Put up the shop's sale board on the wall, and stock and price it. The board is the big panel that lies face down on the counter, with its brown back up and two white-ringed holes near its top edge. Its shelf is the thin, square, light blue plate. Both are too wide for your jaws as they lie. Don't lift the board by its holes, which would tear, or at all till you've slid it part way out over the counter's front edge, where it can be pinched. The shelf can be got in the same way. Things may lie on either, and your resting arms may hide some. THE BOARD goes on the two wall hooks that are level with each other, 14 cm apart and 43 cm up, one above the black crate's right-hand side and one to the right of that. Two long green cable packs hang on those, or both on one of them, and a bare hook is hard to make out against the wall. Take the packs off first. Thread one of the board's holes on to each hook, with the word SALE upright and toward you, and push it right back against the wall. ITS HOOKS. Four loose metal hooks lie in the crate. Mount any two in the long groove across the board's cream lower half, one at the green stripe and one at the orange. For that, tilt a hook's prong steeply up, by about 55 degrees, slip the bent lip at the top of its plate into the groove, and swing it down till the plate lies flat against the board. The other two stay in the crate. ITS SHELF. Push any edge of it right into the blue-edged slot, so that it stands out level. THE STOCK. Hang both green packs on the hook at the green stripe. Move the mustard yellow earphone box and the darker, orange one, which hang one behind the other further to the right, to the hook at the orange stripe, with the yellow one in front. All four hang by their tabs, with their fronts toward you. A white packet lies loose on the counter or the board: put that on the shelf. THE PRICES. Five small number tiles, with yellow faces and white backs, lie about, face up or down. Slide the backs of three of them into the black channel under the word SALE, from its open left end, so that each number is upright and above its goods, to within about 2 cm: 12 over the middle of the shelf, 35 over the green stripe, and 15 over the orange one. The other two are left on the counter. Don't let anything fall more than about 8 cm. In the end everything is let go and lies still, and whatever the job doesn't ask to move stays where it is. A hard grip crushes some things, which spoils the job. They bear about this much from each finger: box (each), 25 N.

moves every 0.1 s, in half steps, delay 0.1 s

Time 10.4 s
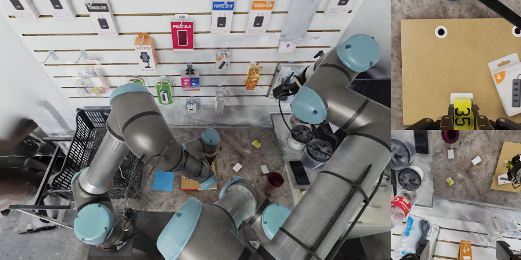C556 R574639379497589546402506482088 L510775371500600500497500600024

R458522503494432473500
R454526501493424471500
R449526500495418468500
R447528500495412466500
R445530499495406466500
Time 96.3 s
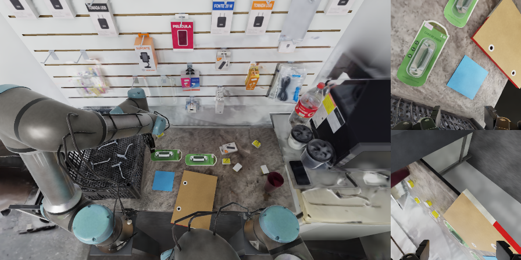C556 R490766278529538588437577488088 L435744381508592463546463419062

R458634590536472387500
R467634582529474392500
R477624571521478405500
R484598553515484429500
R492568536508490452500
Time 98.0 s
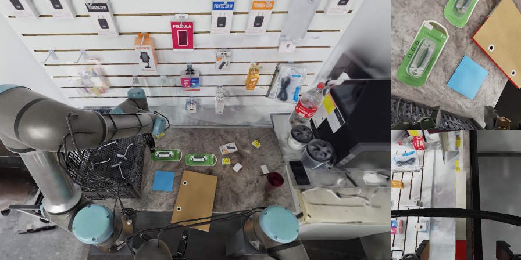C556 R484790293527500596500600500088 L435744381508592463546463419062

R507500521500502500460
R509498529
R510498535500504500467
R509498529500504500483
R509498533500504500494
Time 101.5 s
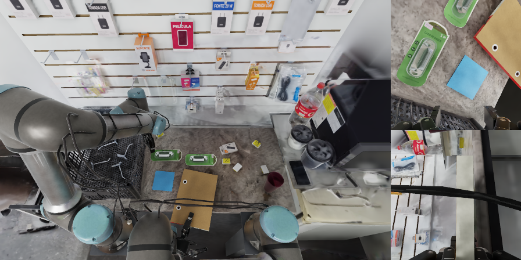C556 R489784311533500594499600500018 L435744381508592463546463419062

R500452500
R500456500
R500456500
R500456500
R500454500
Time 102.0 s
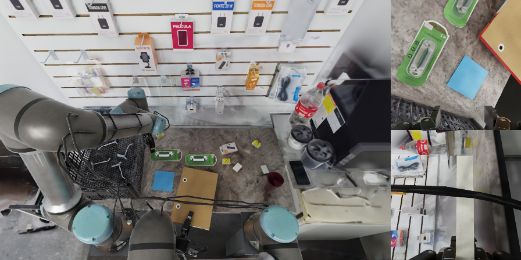C556 R489778311533500594499600500018 L435744381508592463546463419062

R500456500
R500468500
R500478500
R500488500
R500494500
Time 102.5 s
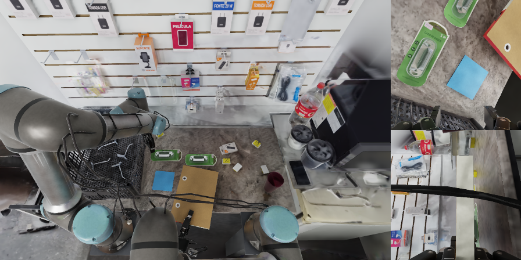C556 R489773311533500594499600500018 L435744381508592463546463419062

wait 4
R504500499
R514498500504502499490
R526494500508506501490
R544490499512510502490
R560484496518514501490
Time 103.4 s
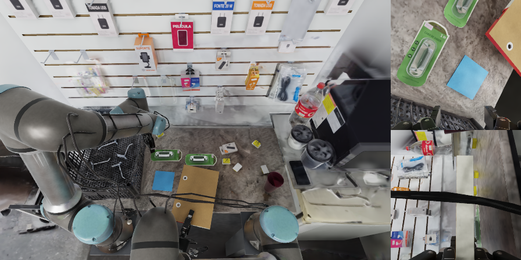C556 R491771311535498594499600502018 L435744381508592463546463419062

R572474494527516502490
R580460493533516503490
R584446490539514502490
R581432487545512501490
R574420484551508500490
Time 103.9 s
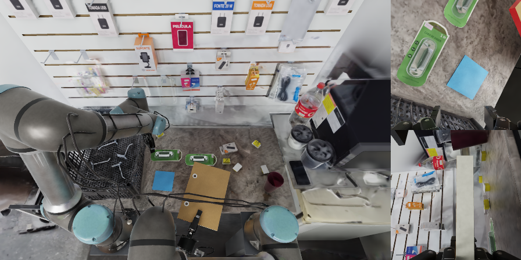C556 R502766310542485589499598517018 L435744381508592463546463419062

R564410480555504499490
R549402478556498497490
R533398476556492495490
R517398477554488493490
R502404477550484494490
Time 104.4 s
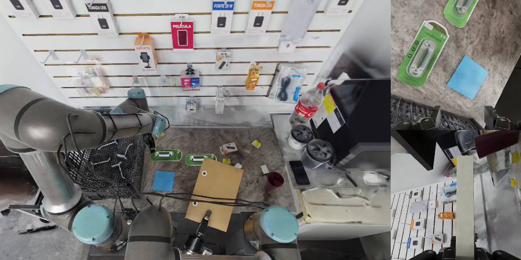C556 R511752307542460581500590544018 L435744381508592463546463419062

R491412479543480493490
R485424482537480492490
R481440485529482493490
R484458488521486495490
R489474492513490496490
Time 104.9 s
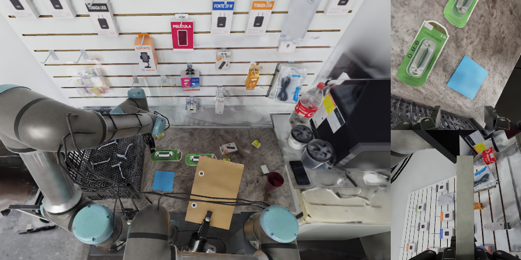C556 R509740304533443575498579561018 L435744381508592463546463419062

R493486495508494499490
R497494496
hold
hold
hold
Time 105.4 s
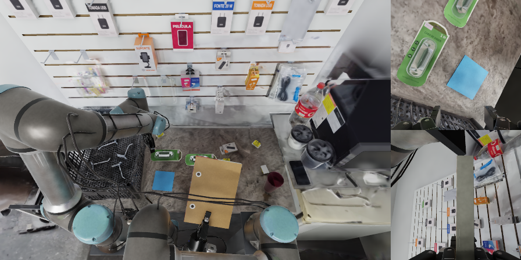C556 R508738304531440574497577564018 L435744381508592463546463419062

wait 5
L528484497497500496500
L599442488490500487500
L693378467478500479500
L681386469479500481500
L743332438468500477500
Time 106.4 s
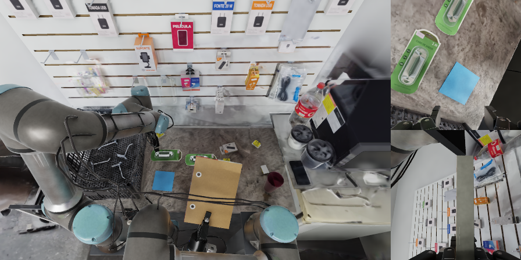C556 R508738303531440574497577564018 L445738380512591459545459421062

L688366447475500482500
L725324415466500479500
L669362430475500484500
L682338410469500485500
L652356415474502488500
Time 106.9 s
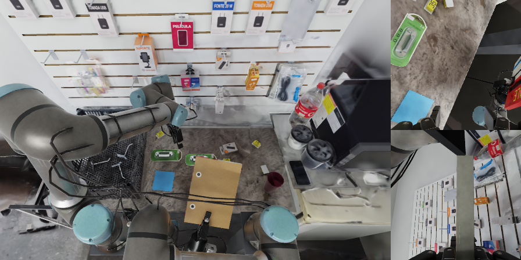C556 R508738303531440574497577564018 L476716370521582446540443428062

L613390433480502491500
L574426454487502494500
L540458473491500497500
L520478487
L511488494
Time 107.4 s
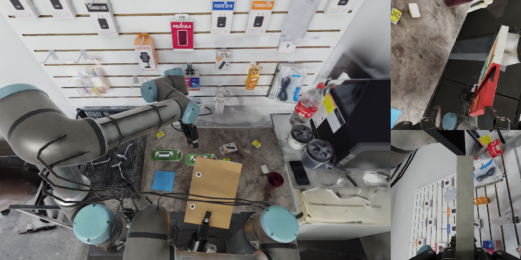C556 R508738303531440574497577564018 L491701362524575439537434434062

L506494497
L504496499
hold
hold
hold
